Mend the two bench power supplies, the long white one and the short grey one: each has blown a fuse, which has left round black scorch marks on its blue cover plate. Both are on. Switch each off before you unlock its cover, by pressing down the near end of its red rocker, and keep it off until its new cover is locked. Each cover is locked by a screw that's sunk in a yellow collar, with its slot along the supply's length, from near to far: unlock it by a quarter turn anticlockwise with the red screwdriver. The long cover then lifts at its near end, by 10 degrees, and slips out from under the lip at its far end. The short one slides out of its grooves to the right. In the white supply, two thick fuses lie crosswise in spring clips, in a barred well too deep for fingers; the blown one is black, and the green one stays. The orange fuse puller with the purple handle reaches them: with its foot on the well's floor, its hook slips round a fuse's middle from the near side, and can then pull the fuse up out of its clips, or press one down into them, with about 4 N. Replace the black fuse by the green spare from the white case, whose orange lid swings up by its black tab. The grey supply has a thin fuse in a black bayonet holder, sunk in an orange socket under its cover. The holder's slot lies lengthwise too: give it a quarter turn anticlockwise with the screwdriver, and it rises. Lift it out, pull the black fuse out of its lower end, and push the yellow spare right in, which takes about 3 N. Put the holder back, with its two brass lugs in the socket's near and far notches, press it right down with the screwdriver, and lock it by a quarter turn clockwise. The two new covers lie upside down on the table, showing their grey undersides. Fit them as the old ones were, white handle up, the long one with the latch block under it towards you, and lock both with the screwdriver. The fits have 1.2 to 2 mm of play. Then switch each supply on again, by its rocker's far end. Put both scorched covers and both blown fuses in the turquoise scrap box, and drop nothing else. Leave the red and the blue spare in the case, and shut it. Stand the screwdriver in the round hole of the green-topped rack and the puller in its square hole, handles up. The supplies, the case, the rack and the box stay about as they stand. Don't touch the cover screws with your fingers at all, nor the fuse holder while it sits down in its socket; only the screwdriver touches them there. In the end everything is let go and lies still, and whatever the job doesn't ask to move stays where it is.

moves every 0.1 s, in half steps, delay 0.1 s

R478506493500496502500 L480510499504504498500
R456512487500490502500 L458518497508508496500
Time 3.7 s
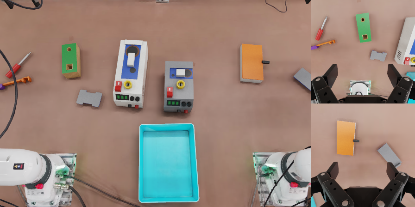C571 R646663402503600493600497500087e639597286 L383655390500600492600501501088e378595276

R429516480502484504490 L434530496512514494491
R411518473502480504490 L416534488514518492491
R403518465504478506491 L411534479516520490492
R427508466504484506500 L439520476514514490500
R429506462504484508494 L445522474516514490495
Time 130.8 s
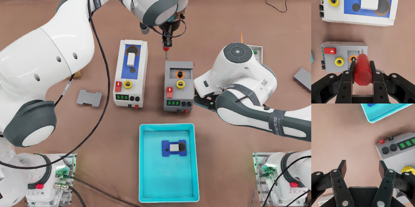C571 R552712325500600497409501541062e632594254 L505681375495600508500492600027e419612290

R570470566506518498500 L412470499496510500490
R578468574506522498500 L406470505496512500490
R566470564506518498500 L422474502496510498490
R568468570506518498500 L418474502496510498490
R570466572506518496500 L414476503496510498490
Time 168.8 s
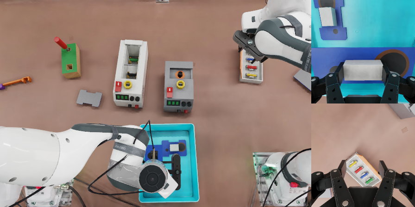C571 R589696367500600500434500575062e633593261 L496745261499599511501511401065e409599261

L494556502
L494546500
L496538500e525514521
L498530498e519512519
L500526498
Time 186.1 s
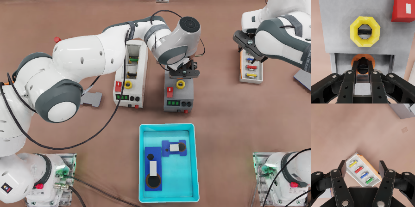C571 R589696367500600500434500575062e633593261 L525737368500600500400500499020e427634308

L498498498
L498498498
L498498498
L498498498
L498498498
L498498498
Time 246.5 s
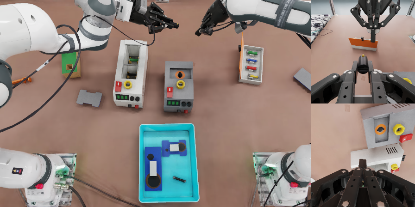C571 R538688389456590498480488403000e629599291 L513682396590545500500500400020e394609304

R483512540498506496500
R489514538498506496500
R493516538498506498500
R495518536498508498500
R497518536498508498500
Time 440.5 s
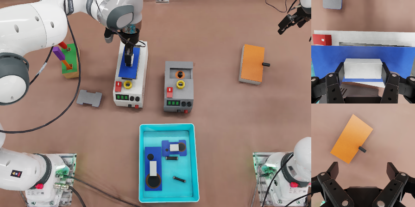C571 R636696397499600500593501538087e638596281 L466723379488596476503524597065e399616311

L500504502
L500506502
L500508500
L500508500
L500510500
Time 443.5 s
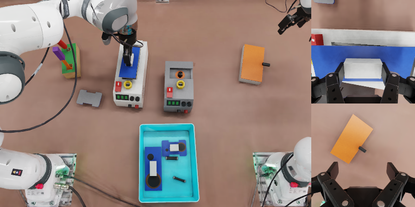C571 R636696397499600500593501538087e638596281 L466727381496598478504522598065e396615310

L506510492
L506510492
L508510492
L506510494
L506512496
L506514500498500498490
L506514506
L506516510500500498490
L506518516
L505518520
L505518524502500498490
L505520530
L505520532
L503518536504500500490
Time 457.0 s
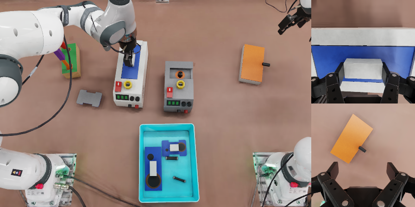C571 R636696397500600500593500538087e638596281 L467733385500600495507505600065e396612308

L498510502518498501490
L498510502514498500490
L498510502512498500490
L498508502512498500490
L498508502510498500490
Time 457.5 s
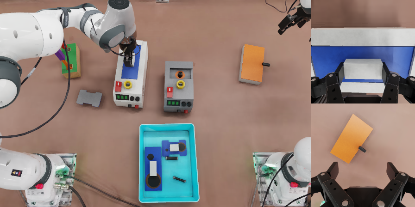C571 R636696397500600500593500538087e638596281 L467733385500600498507502600065e396611306

L498508502510498500490
L498508502510498500490
L498508502510498500490
L498508502510498500490
L498504500506500500490
L500500500500500500490
L500500500500500500524
L500500500500500500524
L500500500500500500524
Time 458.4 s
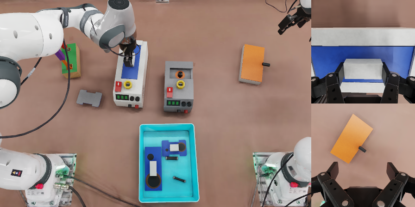C571 R636696397500600500593500538087e638596281 L467733385500600498507502600070e396611306

L500500500500500500518
L500496500
L500492502
L500492500
L498492500
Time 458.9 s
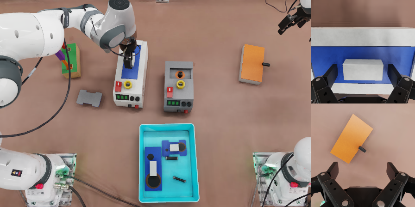C571 R636696397500600500593500538087e638596281 L467734385501600498507502600088e396612307

L498494498
L498496496
L496496496
L496496496
L494496498
L494496498
L494496498
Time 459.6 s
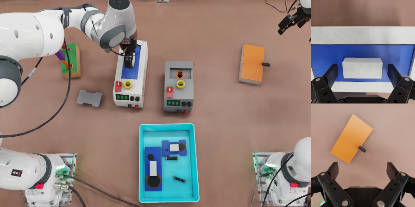C571 R636696397500600500593500538087e638596281 L468733385501600498507502600088e396612307

L494498498
L496498496
L496498496
L496500496
L496500496
L496500496
L496500498
hold
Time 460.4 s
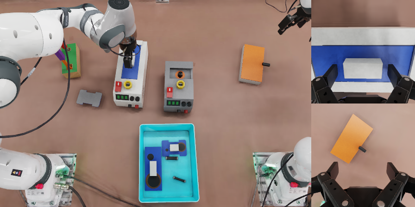C571 R636696397500600500593500538087e638596281 L467733385500600498507502600088e396611306

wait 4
L500486500
L500470500
L492440496
L486414490500500496500
L471414473498502492500
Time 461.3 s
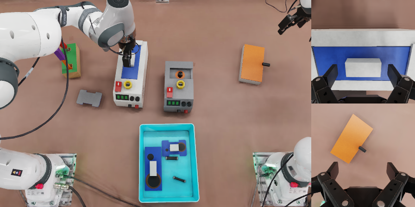C571 R636696397500600500593500538087e638596281 L466728385499600499507501600088e394609303

L453424455496504486500
L440442442494504484500
L428460434495504482500
L428470434497502480500
L430474436501502480500
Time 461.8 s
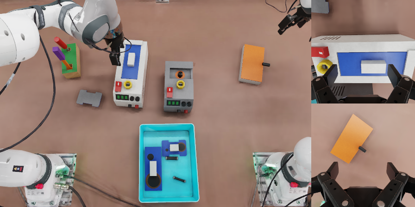C571 R636696397500600500593500538087e638596281 L455716377506600496510504599088e389600289

L430486438503502480500
L430494438503504480500
L432502440503504478500
L434514444505502478500
L433524450505502480500
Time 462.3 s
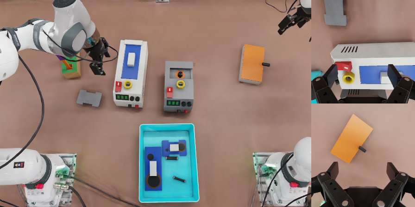C571 R636696397500600500593500538087e638596281 L440717364516598493513505599088e386595274

L435530454507502480500
L441536458507502482500
L445542464507500482500
L449546466505500482500
L469528481504500486500
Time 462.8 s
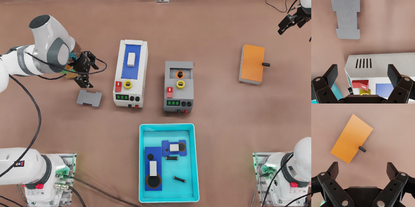C571 R636696397500600500593500538087e638596281 L427727354525597492515504599088e385593266

L470532485506500486500
L472536487506500484500
L464546483506500484500
L472536489506498488500
L472544491504498488500
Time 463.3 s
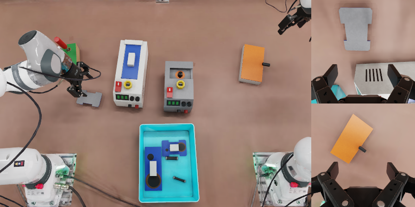C571 R636696397500600500593500538087e638596281 L420734348530595492517503599088e384593266

L478552495504500486500
L476558495504500486500
L482566501502498488500
L490564510502498492500
L500556516502498494500
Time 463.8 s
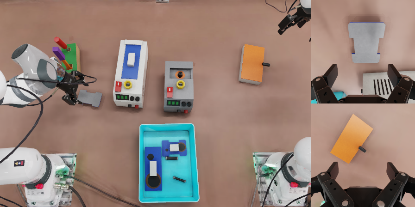C571 R636696397500600500593500538087e638596281 L413744342534594493518501598088e383594270

L505548520502498494500
L507540522502498494500
L509528524502496494500
L511524528502496494500
L513522530504496494500
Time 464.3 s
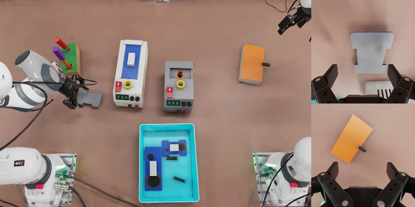C571 R636696397500600500593500538087e638596281 L412751341535593492518502598088e383595278

L513524530504496494500
L513526530504498494500
L513526528
L513522528
L513516528502496496500
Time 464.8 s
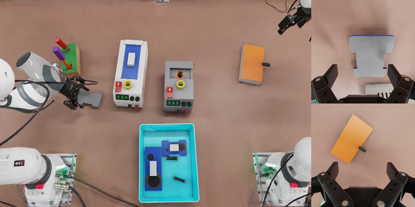C571 R636696397500600500593500538087e638596281 L412754341535593492519501598088e382596281

L513512528502496496500
L513508528502496496500
L513508528502496496500
L513508528502496496500
L511508524
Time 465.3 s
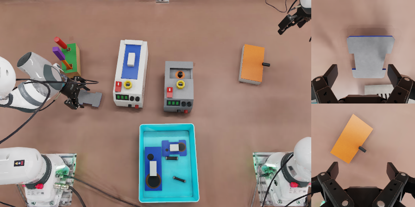C571 R636696397500600500593500538087e638596281 L413754343536593493518501598088e382597283

L508508516
L504506508
hold
hold
L498496498
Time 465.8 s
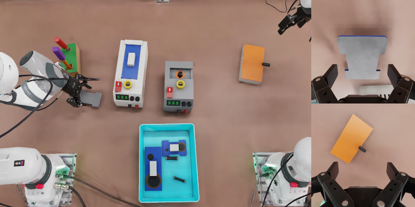C571 R636696397500600500593500538087e638596281 L414756345537593493517501599088e382598286

L498494498
L498494498
L498494498
L498494498
L498494496
L498494496
L500494496
L500494496
L500496496
L498496496
L498498494
L498500494
L498500494
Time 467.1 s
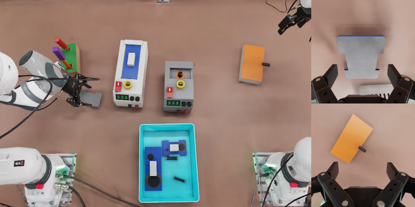C571 R636696397500600500593500538087e638596281 L413755345537593494517500599088e382598285

hold
hold
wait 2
L502508502
L502512500
L502516500
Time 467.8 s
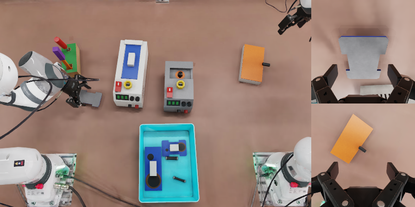C571 R636696397499600500593500538087e638596281 L413755345537593494517500599088e382597285

L502522500
L502526502
L502528502
L502530504
L500532504
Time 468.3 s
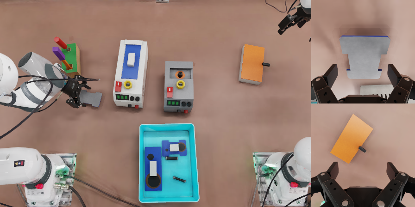C571 R636696397499600500593500538087e638596281 L413755344538592494516500599088e382597285

L500532506
L502530506
L502526508
L504524508
L504524510
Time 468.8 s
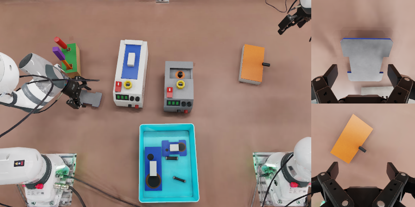C571 R636696397499600500593500538087e638596281 L413757344538592494516500599088e382598287

L504522510
L506522508
L506516508500500500460
L506510508500500500460
L504504506500500500460
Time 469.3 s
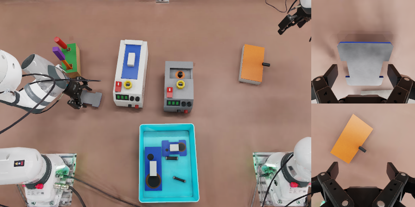C571 R636696397499600500593500538087e638596281 L413760345537593493517500599071e382599290

L500498502500500500460
L496490498500500500460
L496490498500500500460
L496490498500500500460
L496490498
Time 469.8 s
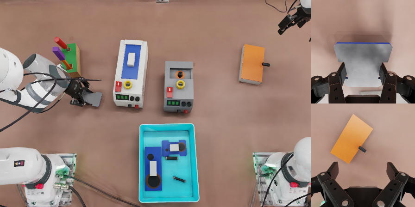C571 R636696397499600500593500538087e638596281 L414760345537593494517500599058e382600291

L496490496
L496490496
L496490496
L496490496
L496490496
L496490496
L496490496
L496492496
L494494494
L494498494
L496500494
L498502496
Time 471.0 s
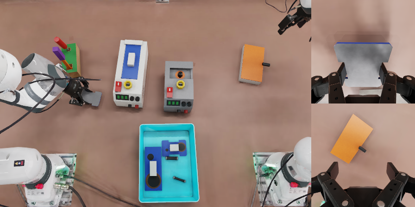C571 R636696397499600500593500538087e638596281 L414759345537593494517500599058e382599290

hold
hold
hold
hold
R478496497500498506500 L500486502
